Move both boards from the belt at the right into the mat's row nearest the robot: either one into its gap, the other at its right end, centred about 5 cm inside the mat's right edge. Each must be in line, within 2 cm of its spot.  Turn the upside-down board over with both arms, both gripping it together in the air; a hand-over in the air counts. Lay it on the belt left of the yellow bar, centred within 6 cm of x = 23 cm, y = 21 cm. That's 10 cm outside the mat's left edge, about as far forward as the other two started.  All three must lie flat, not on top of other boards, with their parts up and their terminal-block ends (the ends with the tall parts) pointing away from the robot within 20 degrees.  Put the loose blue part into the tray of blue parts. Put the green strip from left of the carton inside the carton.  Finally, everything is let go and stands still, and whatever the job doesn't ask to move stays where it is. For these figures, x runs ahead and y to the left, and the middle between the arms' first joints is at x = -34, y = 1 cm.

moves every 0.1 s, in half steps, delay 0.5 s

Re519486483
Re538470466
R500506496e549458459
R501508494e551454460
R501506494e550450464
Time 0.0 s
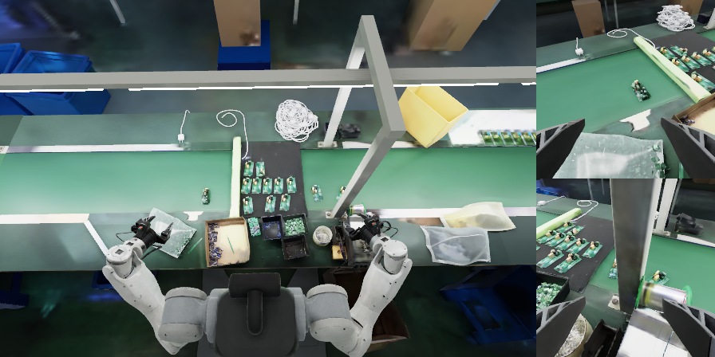C563 R594782347467558574591500541080e577768236 L392779341526558577594505465080e424772239

R501506494e551446467
R501508494e555438469
R501510494e556430470
R499508497e559424474
R498506499e559420478
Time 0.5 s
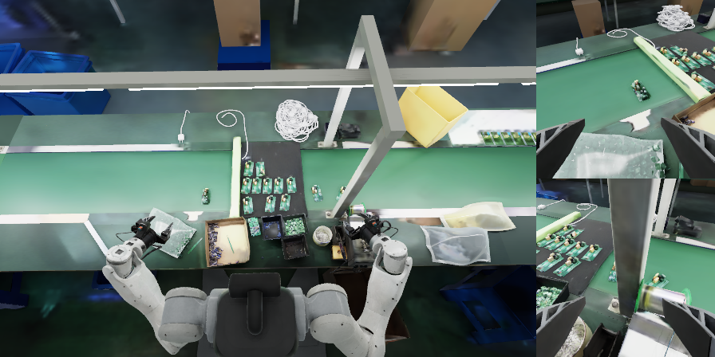C563 R594781348466556576592501540080e585760229 L392779341526558577594505465080e424772239

R498504499
R498504499
R498498503
R498498503
hold
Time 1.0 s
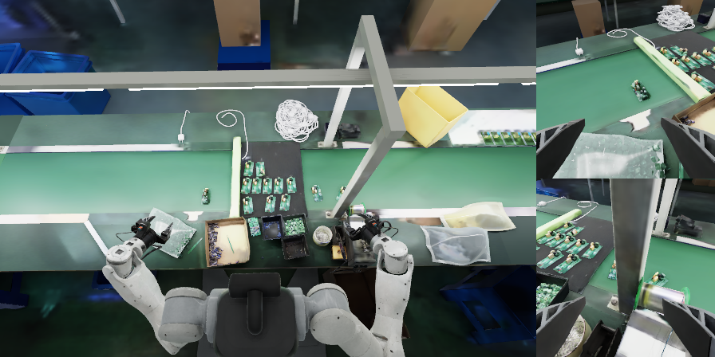C563 R594782347467557575591499541080e593751224 L392779341526558577594505465080e424772239

hold
hold
hold
hold
hold
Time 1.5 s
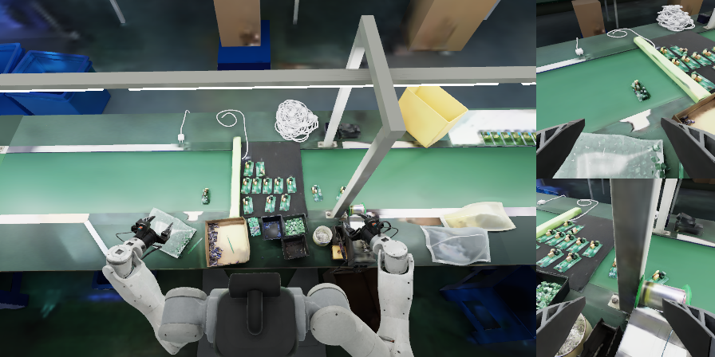C563 R594783347467558574591500541080e597745223 L392779341526558577594505465080e424772239

R482498499493502500500
R463498497487504499500
R425496494478504499500
R399496491469506501500
R379502514468510500500
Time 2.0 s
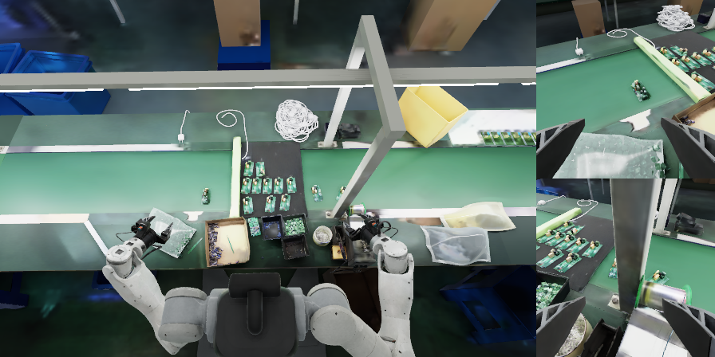C563 R594783347467558574591500541080e598744223 L392779341526558577594505465080e424772239

R377512538471516497500e564470613
R384536558471518490500e556480652
R386556570469522487500e522516683
R402570598468528484500e480548708
R418576623470530480500e438566720
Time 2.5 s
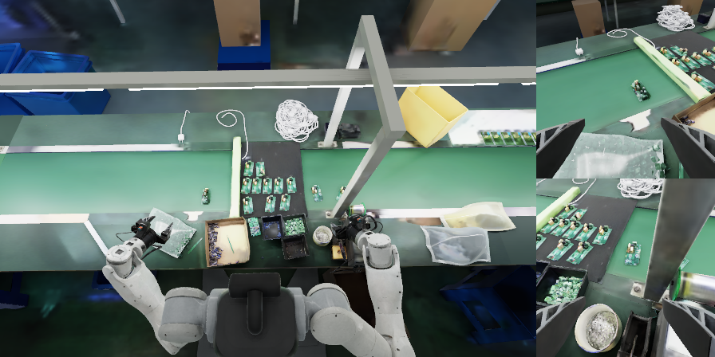C563 R578785345471572563594509534080e599746228 L392779341526558577594505465080e424772239

R441570651474532481500e411560719
R455562670478532483500e394544709
R473554676483530486500e389518692
R484544668487528490500
R500528620496518495487
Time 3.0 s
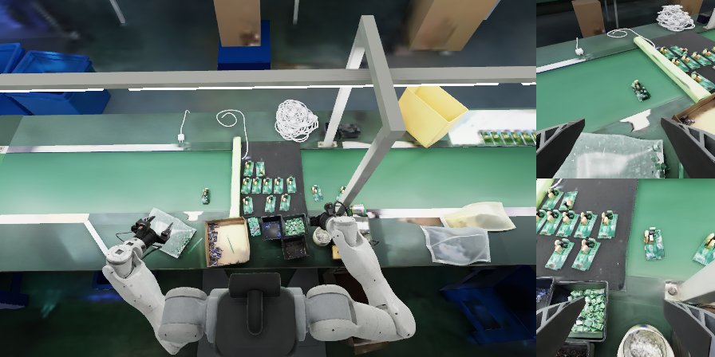C563 R557799357483585549598511513080e600750257 L392779341526558577594505465080e424772239

R504522576498510499487
R517520539498504499480e499466538
R518514522500502500487e518464524
R530502515501502498488
R526500510503502499494
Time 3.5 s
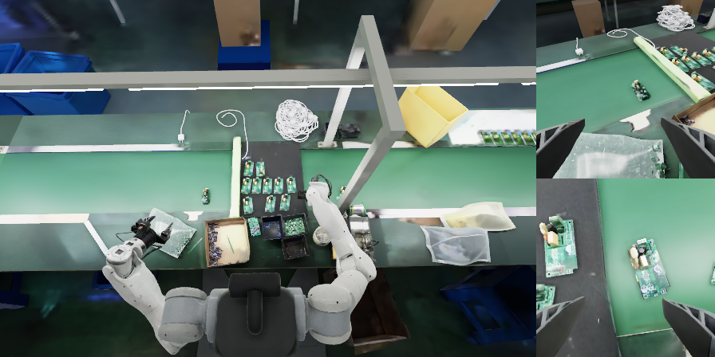C563 R555815387504593536600500490077e583755291 L392779341526558577594505465080e424772239

R510500506
R504500500e507490504
Re504492505
R502496504
R501494505
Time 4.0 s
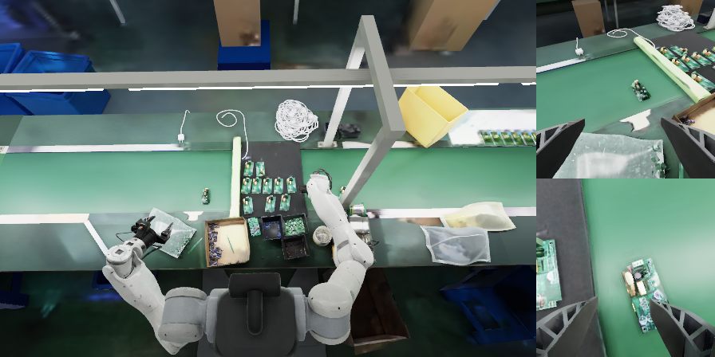C563 R558820395505593535599500487052e580750299 L392779341526558577594505465080e424772239

R500496504
hold
hold
hold
R501504514497506501494
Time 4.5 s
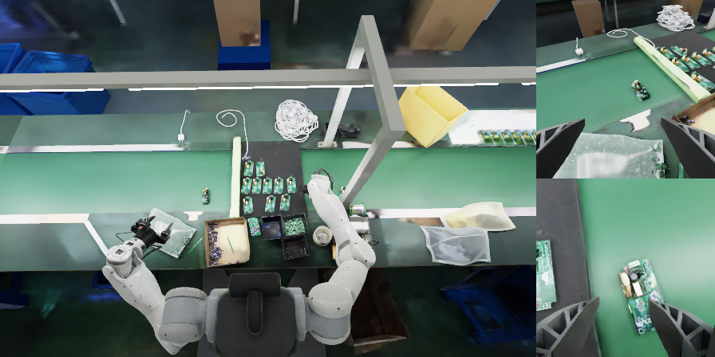C563 R559821395505593536599500487050e581749300 L392779341526558577594505465080e424772239

R503508527494512499494
R505506535493514500492
R506502538495514501494
R513500533497510501495e473466540
R512498528499506502500e481464533
R516504521
R506516510
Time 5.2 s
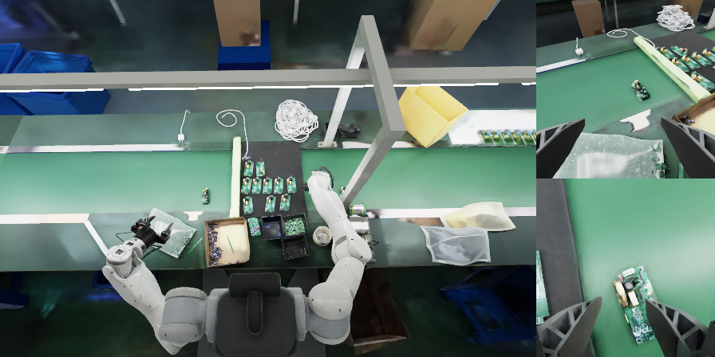C563 R561822399507595532598499480043e577747304 L392779341526558577594505465080e424772239

R497522501
R498518499
R500512500
R500510500
R500506500500502500475
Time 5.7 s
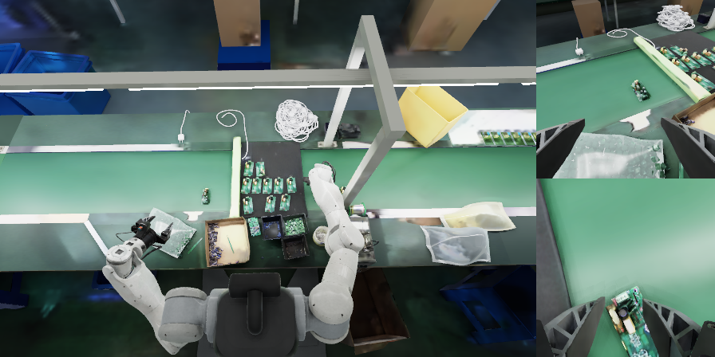C563 R564824404508595530597500475038e571742311 L392779341526558577594505465080e424772239

R500502500500502500475
R499500502500500500485e504490505
R499500502500500500485e504490505
R504498500500500500485
R505500499
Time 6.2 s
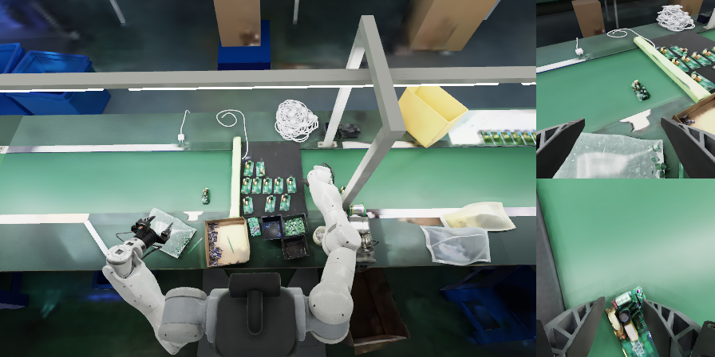C563 R564828404508595530597500474029e569742312 L392779341526558577594505465080e424772239

R504502498
hold
hold
hold
hold
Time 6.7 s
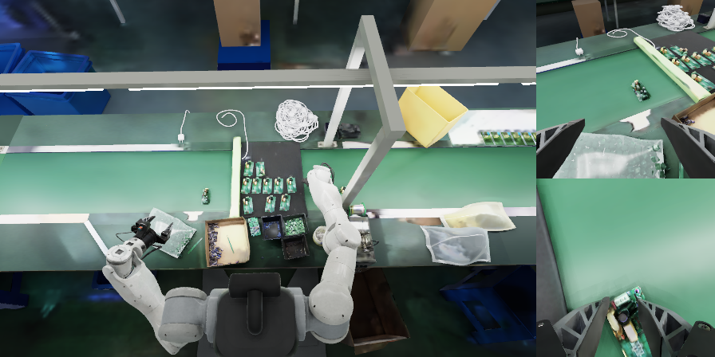C563 R563827404508595530597500474029e569741312 L392779341526558577594505465080e424772239

R495480501
R488462500
R467452497
R452452491
R413464482
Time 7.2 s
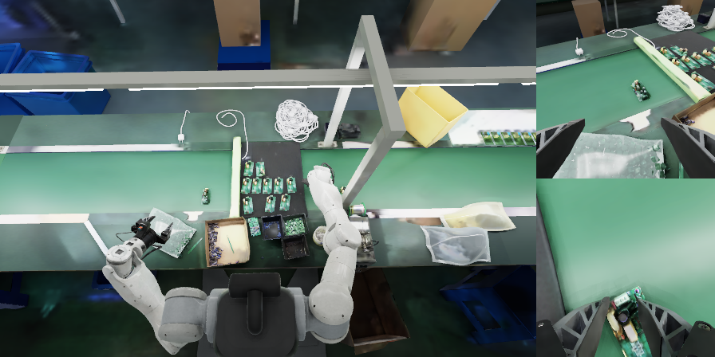C563 R564828404508595530597500474029e570741312 L392779341526558577594505465080e424772239

R386474474
R360486466499502502490
R354490465499506502490
R348494463501508503490
R346496462500512504490
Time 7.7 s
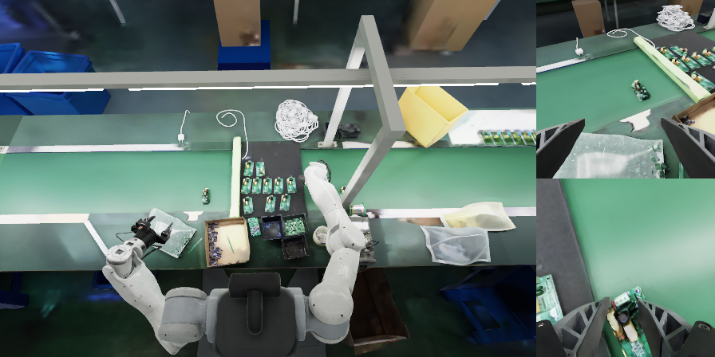C563 R555816403510595530596499473029e570742311 L392779341526558577594505465080e424772239

R347498461498514503490
R347498461499512502490
R357502468499510502490
R370508474501508503490
R407514486
